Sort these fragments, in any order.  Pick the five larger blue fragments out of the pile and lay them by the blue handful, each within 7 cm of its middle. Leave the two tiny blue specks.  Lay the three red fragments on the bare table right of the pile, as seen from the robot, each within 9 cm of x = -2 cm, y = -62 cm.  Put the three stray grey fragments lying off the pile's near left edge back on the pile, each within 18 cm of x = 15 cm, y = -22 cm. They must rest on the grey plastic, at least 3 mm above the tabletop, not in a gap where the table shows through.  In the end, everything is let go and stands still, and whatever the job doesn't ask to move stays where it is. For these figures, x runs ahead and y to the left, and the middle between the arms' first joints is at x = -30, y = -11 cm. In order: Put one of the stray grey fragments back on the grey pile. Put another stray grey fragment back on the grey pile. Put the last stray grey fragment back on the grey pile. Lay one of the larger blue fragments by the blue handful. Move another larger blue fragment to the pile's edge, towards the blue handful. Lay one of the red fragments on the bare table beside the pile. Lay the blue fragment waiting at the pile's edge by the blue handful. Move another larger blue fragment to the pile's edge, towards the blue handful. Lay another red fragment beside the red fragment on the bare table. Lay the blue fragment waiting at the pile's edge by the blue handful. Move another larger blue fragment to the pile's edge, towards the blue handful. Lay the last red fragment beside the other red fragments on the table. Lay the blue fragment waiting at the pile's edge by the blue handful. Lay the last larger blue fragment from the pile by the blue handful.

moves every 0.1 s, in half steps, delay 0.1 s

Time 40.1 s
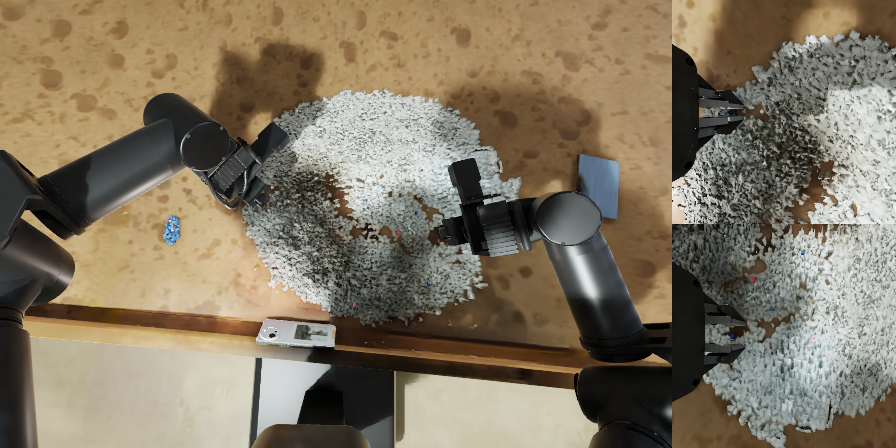C579 R568686283497599515597499524030e603619214 L459690301505600497576495436010e413593258

L500498497500500500493
L500498497498500499493
L500498500500500500493
hold
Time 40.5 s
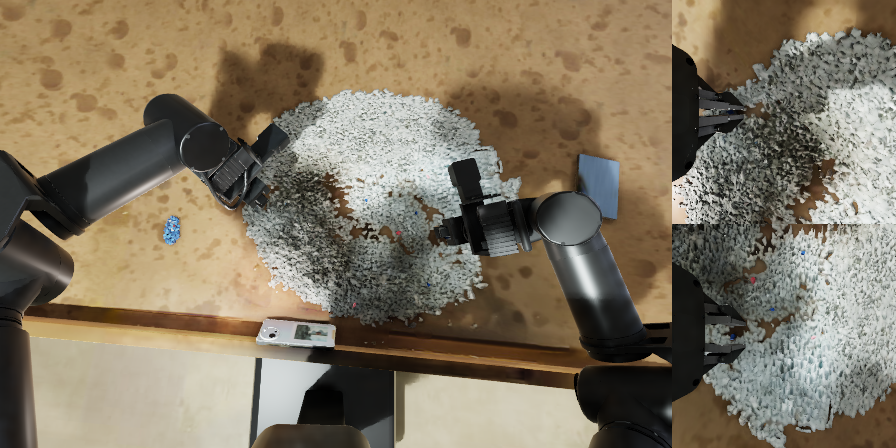C579 R568686283497599515597499524030e603619214 L459690301505600497576494435008e413593258

hold
hold
hold
R500494500 L497482498500496500493
R500488500 L493468497501492498493
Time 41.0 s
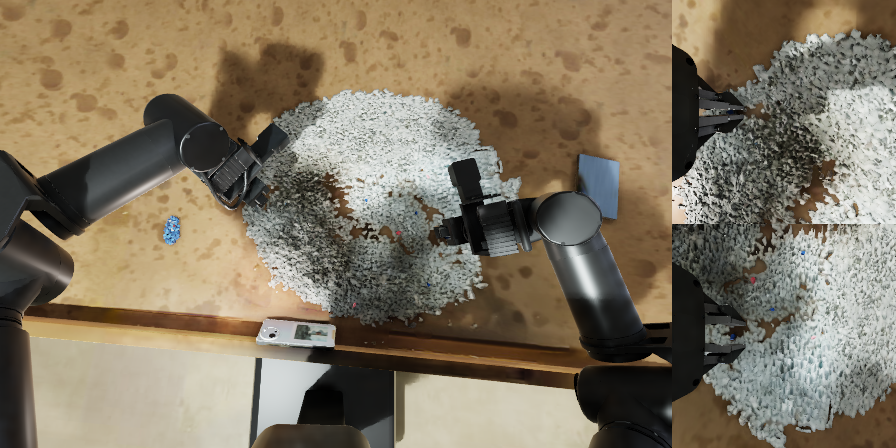C579 R568685283497599515597499524030e603619214 L459690300504600497577495436008e411593257

R505494504 L455466495506484499493
R508502506e519472508 L420470488508476499493
R505506504501502498500e523468506 L388484480507470498493
R508504499 L379494472507470498493
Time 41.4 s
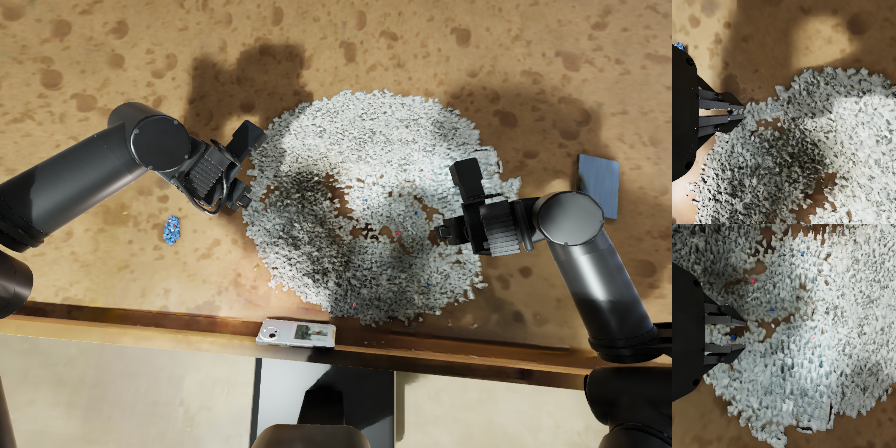C579 R569685283497599515597500523030e605616214 L448684298505600502584497446008e399591251

R500504497 L383502473507470501493
L393506474507472501493
Re512478507 L418514478506478499493
Re514474508 L433520482503482500493
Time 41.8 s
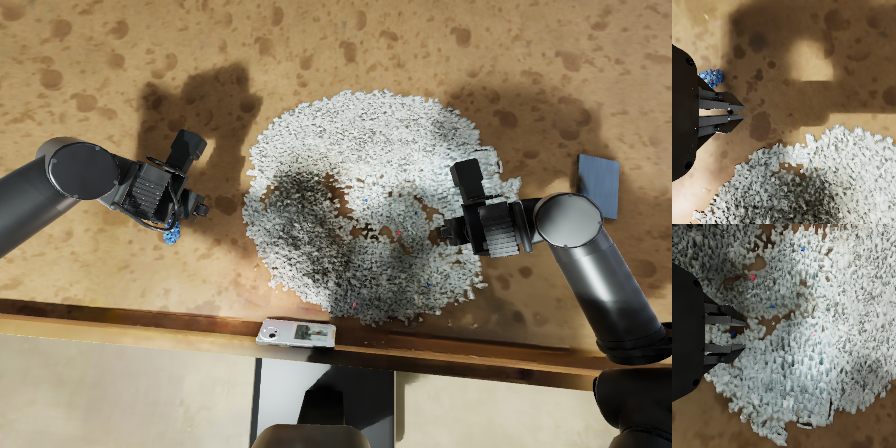C579 R569686283498599515597499523030e607614214 L426684293504600508593499464008e382590238

R505496504 L468524489501488498493
R500496503 L487524497503492500493
L498516499
L498506496e499512494
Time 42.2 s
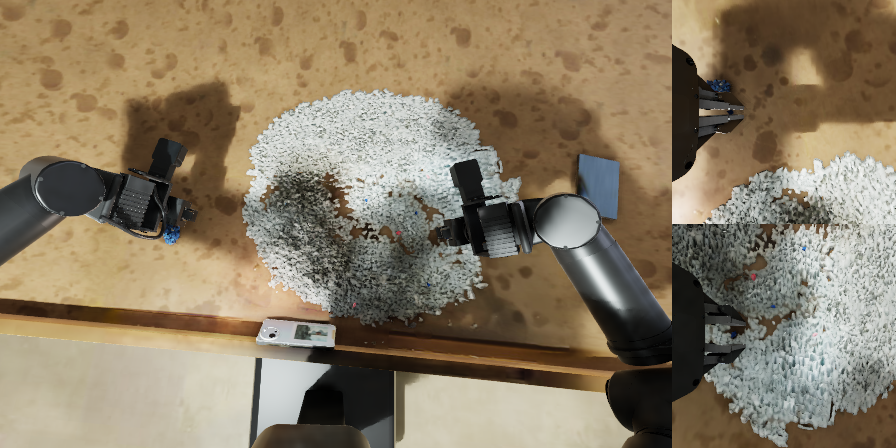C579 R569686283498599515597498523030e609611214 L419689292504599510596500471008e379591233

hold
hold
hold
hold
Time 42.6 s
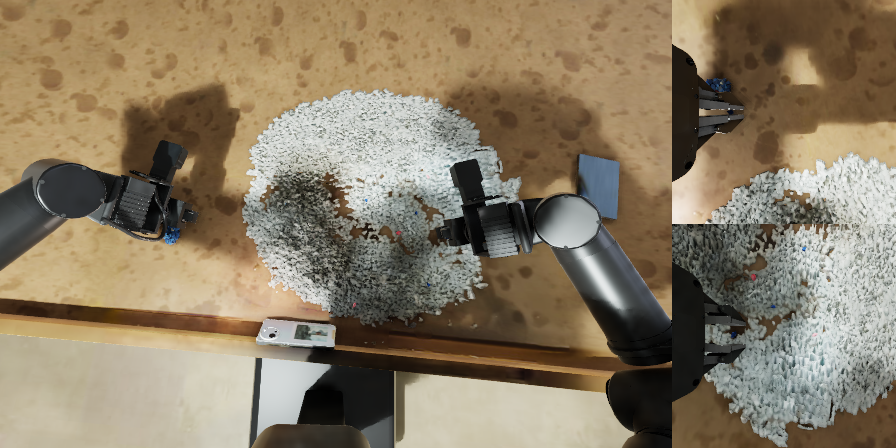C579 R569686283498599515597498523030e609611214 L419689291504599510596499471008e378592233

hold
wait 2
R498504499500500500490
R500508497499500502490
R501512493497500500493
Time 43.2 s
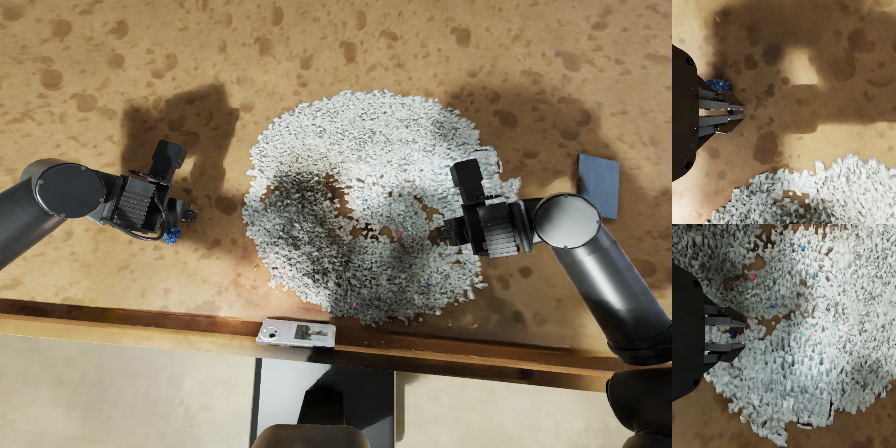C579 R569686283498599515597499523025e609611215 L419689291504599510596499471008e378592232

R502514491
R500514490e507490498
R499512492e508488499
R504506495
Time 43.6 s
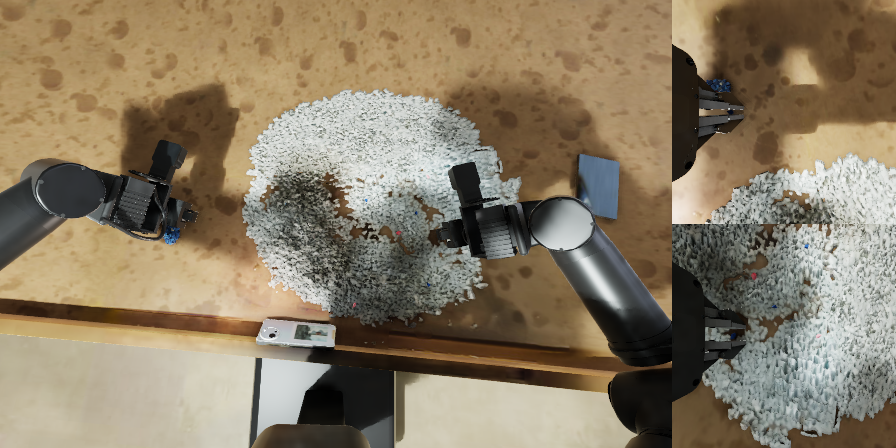C579 R569688282498599514597499523020e609611214 L419689291504599510596499471008e378592232

R501506498
R501508496
R501508496
R501510493
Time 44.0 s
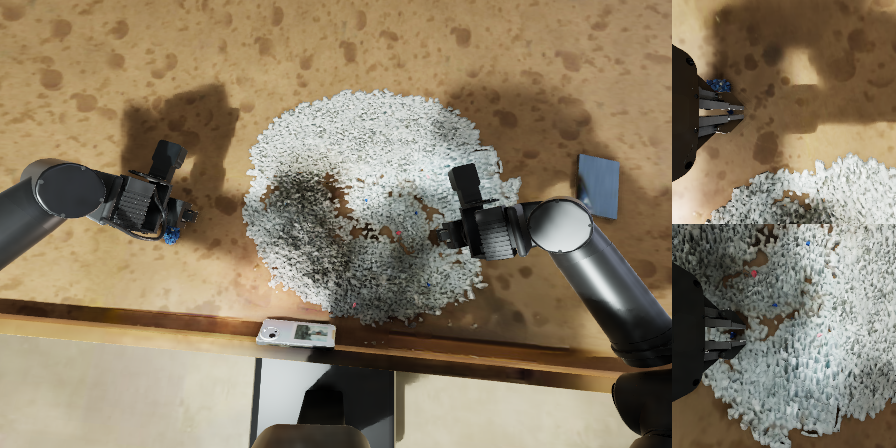C579 R569689282498599515597499523020e610610214 L419689291504599510596499471008e378592232

R501510493
R501510493e506492499
R501510493e506492499
R500500500
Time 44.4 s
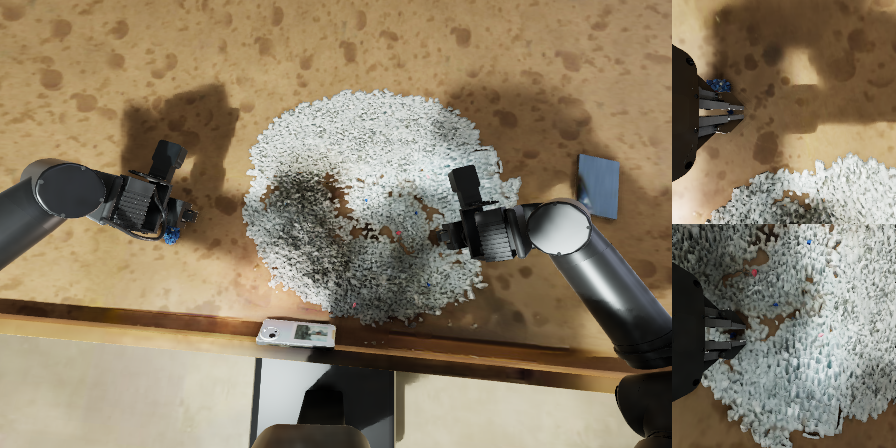C579 R569690281498599515597499523020e610609214 L419689291504599510596499471008e378592232

R500500500500500500500
hold
hold
hold
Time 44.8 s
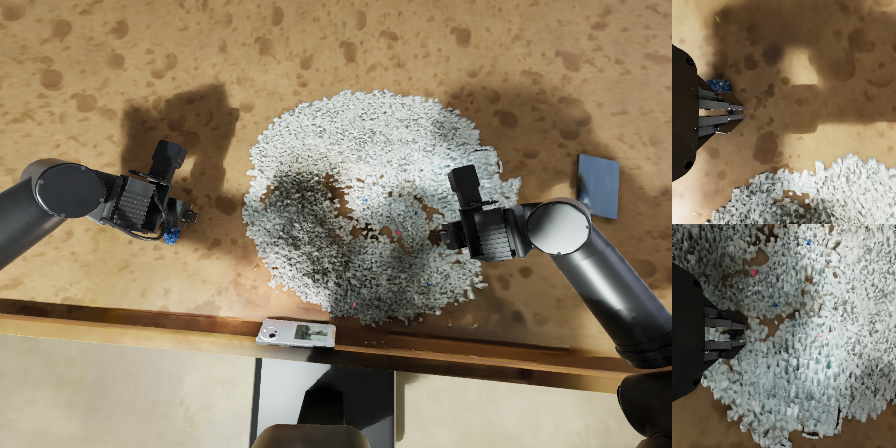C579 R569690281498599515597499523020e611609214 L419689291504599510596499471008e378592232

R501504498
hold
hold
hold
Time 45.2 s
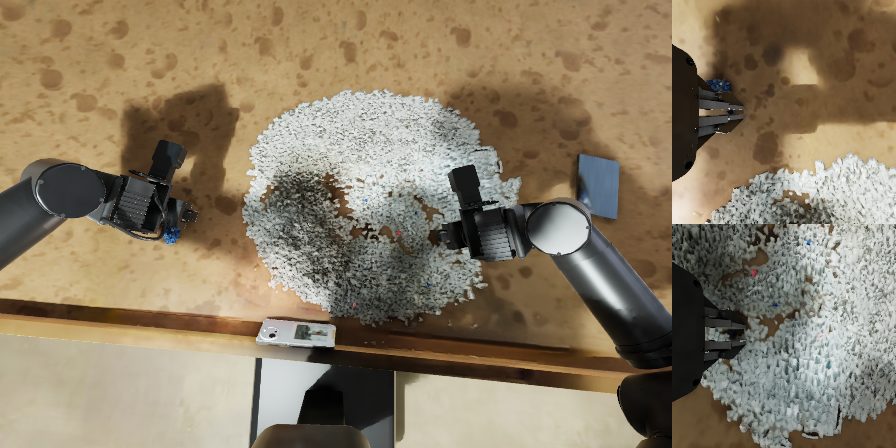C579 R569690282497599515597499523020e611609214 L419689291504599510596499471008e378592232

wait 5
R501502498501500496500
R501504498502502491500
R495502496501500496480
R493502497499498502480
R497504498499500502491
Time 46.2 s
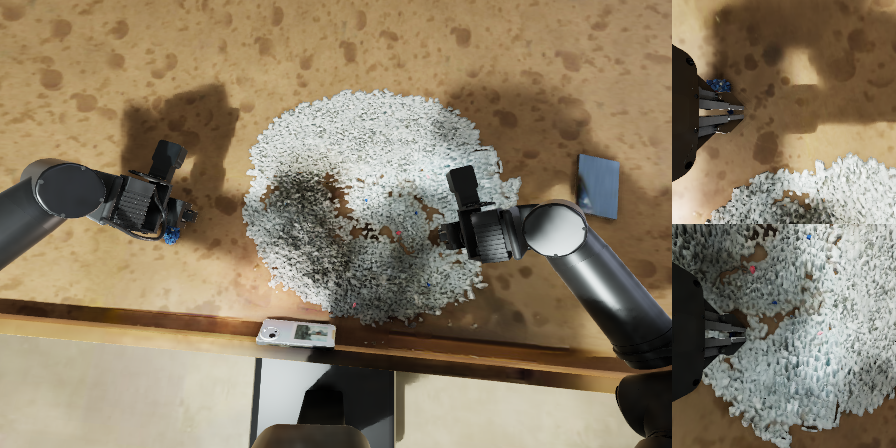C579 R570690282501599517597495522010e610609214 L419689291504599510596499471008e378592232

R498502496498500499491
R498502496498500499491
R497502498
R497502498
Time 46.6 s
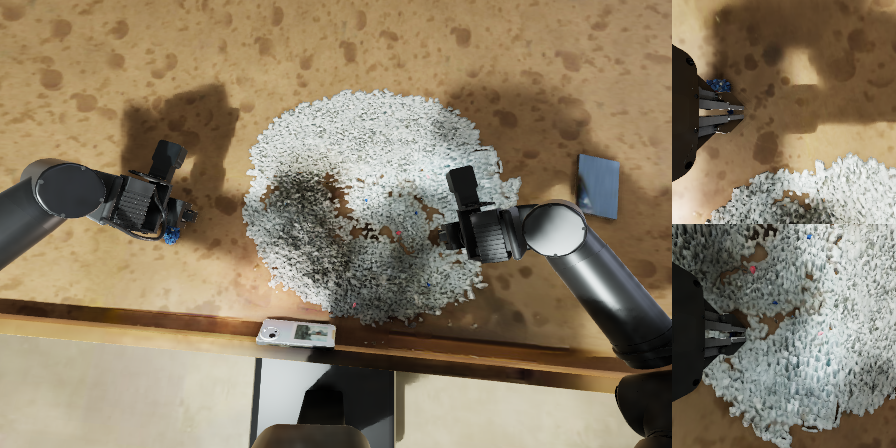C579 R570690282502599516597495522010e610609214 L419689291504599510596499471008e378592232

R497502498
R497502498
R497502498
R497502498
R497502498
R497502498
R494486498500496503491 L500500500500500500514
R493470497500494503491 L500500500500500500511
R461458497503490502491 L500484500500500500508
R428452497507486503491 L500470500
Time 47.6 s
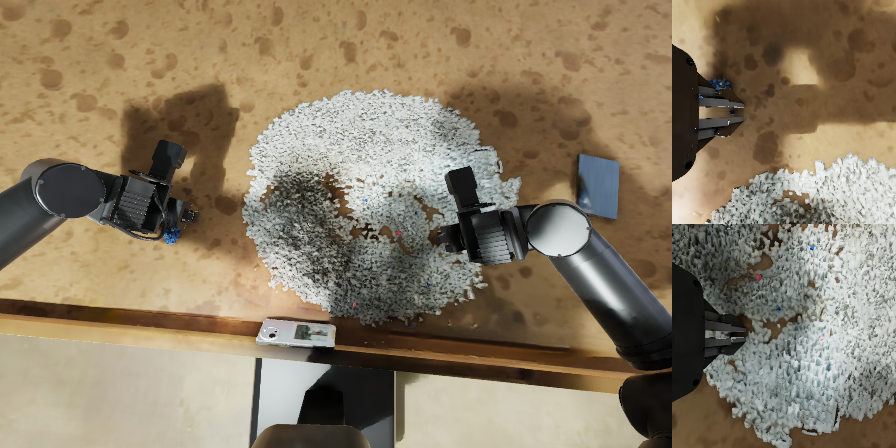C579 R567687280500599516597496525010e610609214 L419689291503599510596499471017e378592232

R392466488508480506491 L493442497503500500513
R379478485507480508491 L483424489503500500513
R370486480507478508491 L455434464504500498508
R371488482509478507491 L432454438
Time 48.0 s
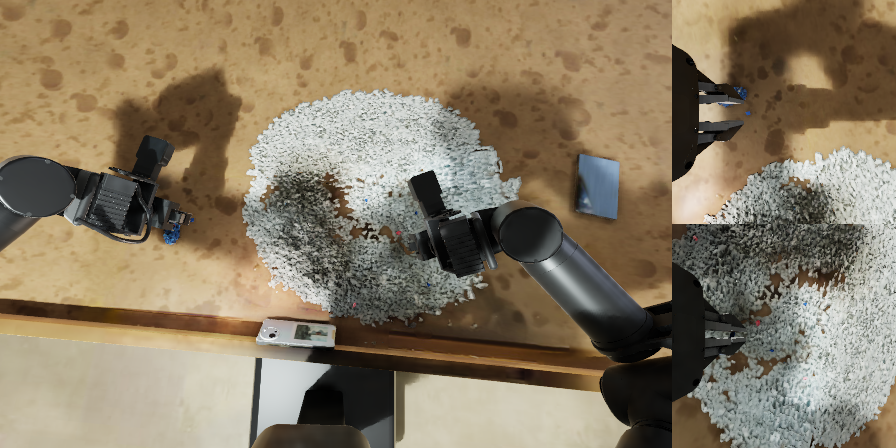C579 R547681277494598520593498537010e606613218 L416678288504599510596499471028e374587227

R368492482507478508491 L422476428502498501500
R371492482507480508491 L431490432
R368492482507480508491 L448496443503500500500
R370494480507478508491 L456498452
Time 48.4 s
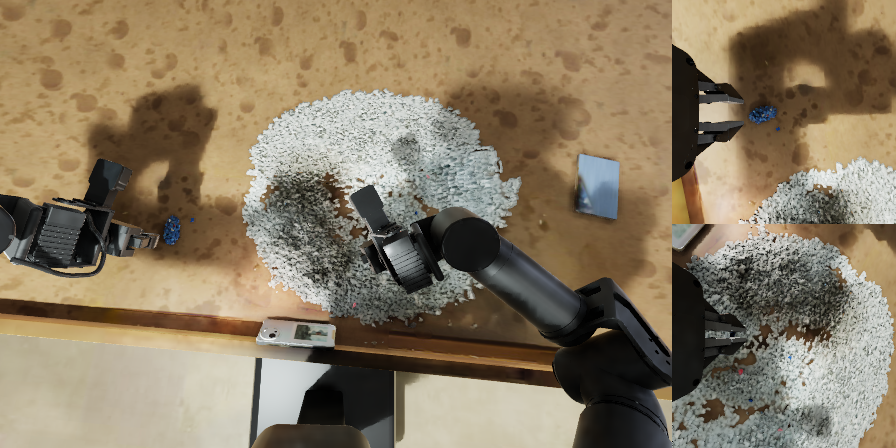C579 R520680273487596523586500550010e594621224 L402673275504599512596500471029e365580212

R371496482507478508491 L472500465
R374496481508480506491 L480502477
R373498480508480506491 L493502487
R371498479507480508491 L498504493
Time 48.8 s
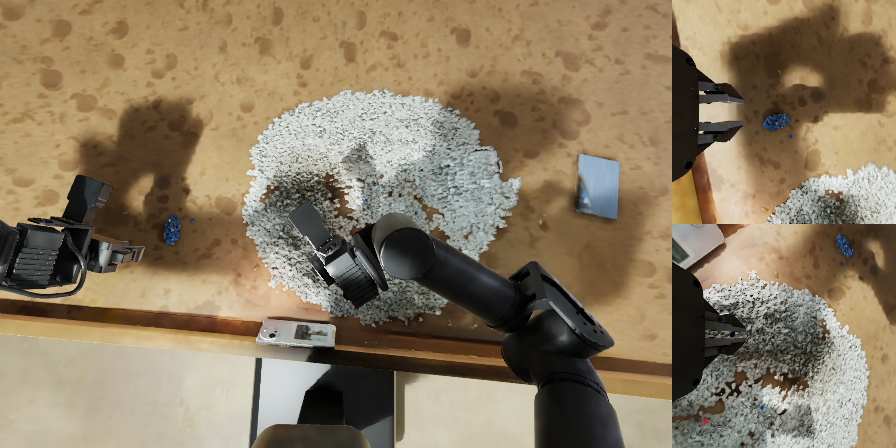C579 R494680269479594525578501563010e578627229 L397672269504599514596500471029e363577204

R373500480505480507491 L501504496
R374502481506478505491 L501504496
R384506482506480505491 L501502496
R394508482506482505491 L502502497
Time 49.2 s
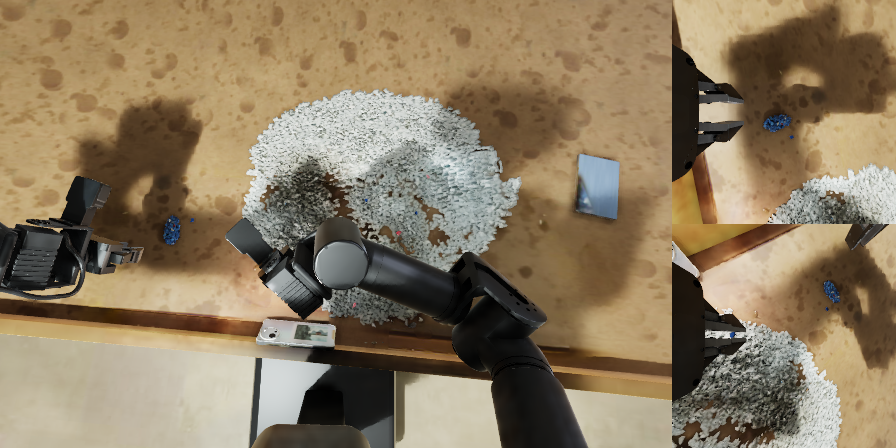C579 R468681265471592526568501573010e560629234 L397672269504599514596500471029e363577203

R418516488505486504491 L502504497
R438522491505490504491e461486517 L502504497
R468526498503494502491e486486514 L502502497
R490524503503494500491 L502502497
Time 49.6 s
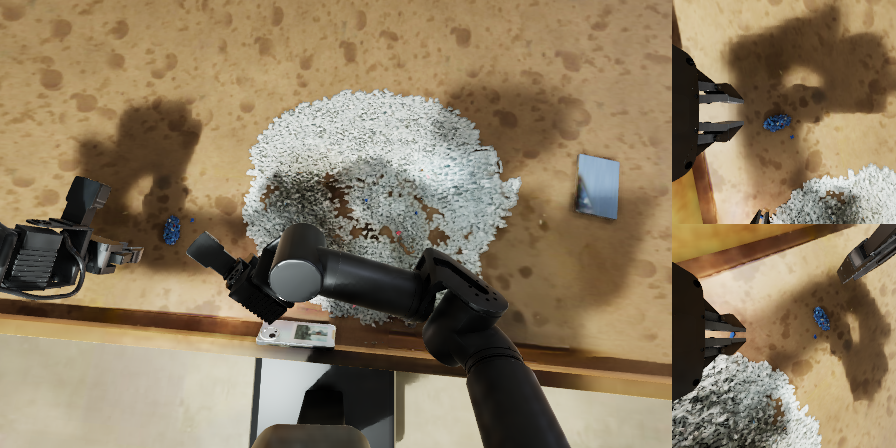C579 R453685262465590525561502579010e549628236 L397672269504599514596500471029e363577203

R501512506 L502502497
L501502498
R499496504 L501502498
R500498503
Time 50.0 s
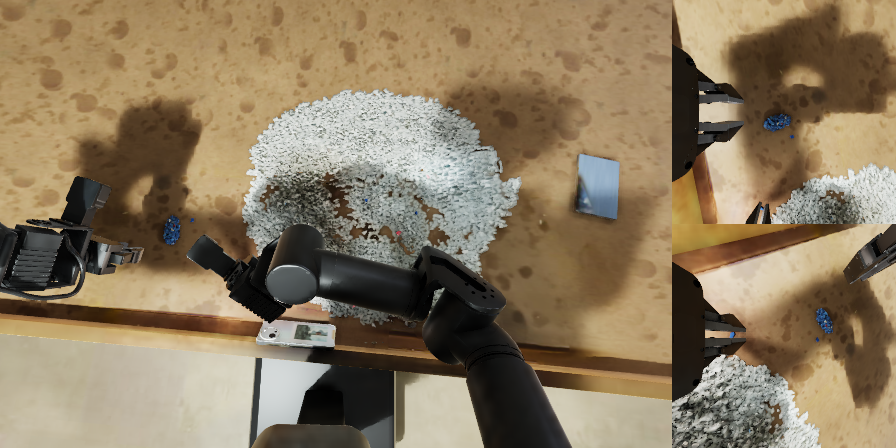C579 R452688262465590525560501580010e549627237 L397672269504599513596500471029e363577203

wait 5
R499498502500500500514
R499498502500500500509
R500500500500500500506
hold
hold
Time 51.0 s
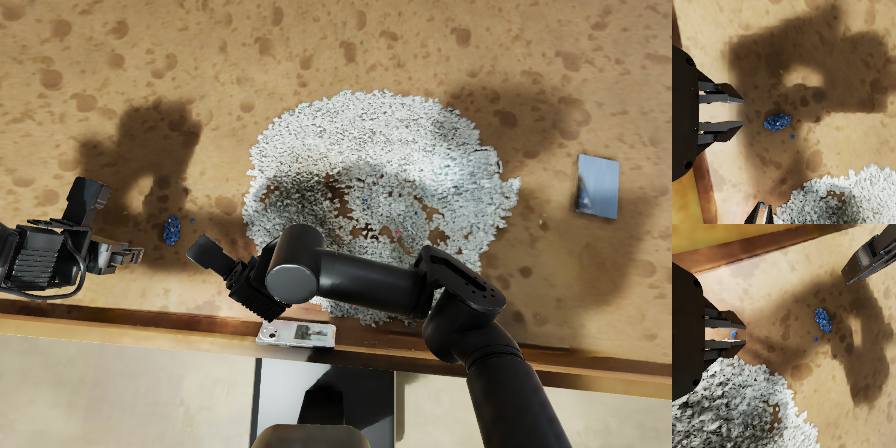C579 R452688262465590525560501580018e549627237 L397673269504599513596500471029e363577203

hold
R501486498
R504470498498500496500
R533462493493500492520
R557462487492500491520
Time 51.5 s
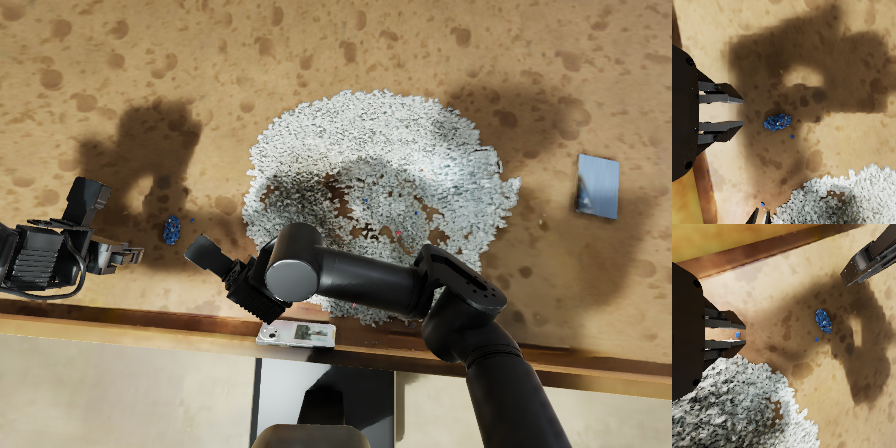C579 R454684261467591523559501580021e550627238 L397673269504599513596500471029e363577203

R589476482493500487513
R605486474491500485500e575484509
R612496469490500484500e587476510
R615498474491500483500
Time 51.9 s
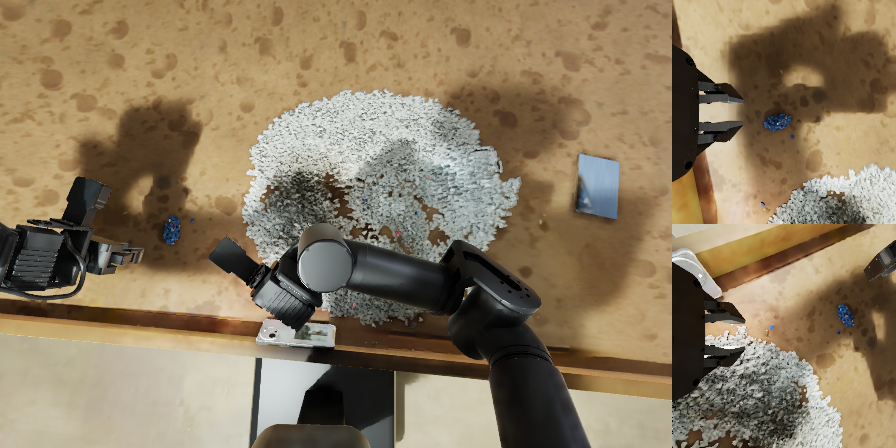C579 R472679255476596516559502580038e561625238 L397673269504599513596500471029e363577203

R614500473490500484500
R613502470491500485500
R602506472491500485500e577456503
R590508474493500487500e568450508
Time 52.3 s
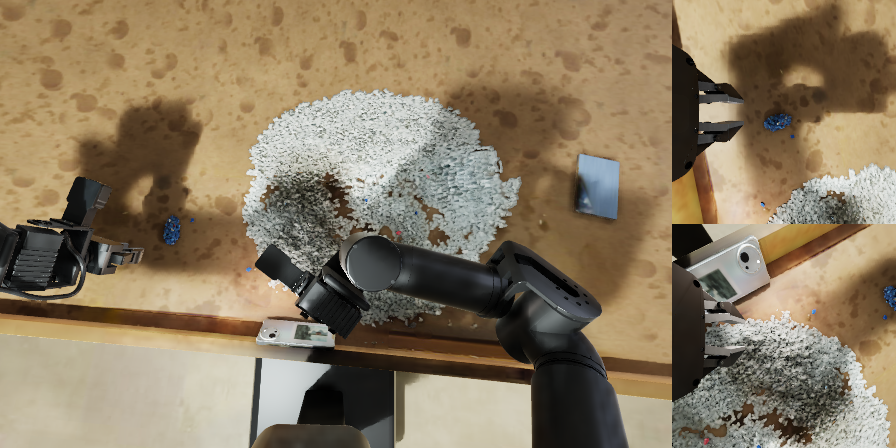C579 R495679248486599508560502580038e577621237 L397673269504599513596500471029e363577203

R575510486497500488500
R559514483495500491500
R535516485495500493500
R519518489e511480509
